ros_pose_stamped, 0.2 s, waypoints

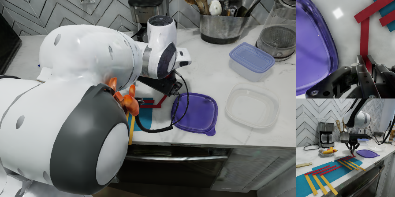R 519 -52 13, 1 0 -100, 37 93 0, 11. Camera 27 -191 702, 53 25 -81, 26 -96 -12
pose: {position: {x: 0.5187, y: -0.0516, z: 0.0132}, orientation: {x: 0.186, y: 0.983, z: -0.001, w: 0.004}}
gripper: {position: 0.0113}

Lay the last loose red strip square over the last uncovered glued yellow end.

pose: {position: {x: 0.5381, y: -0.0602, z: 0.0315}, orientation: {x: 0.187, y: 0.982, z: 0.002, w: 0.000}}
gripper: {position: 0.0001}
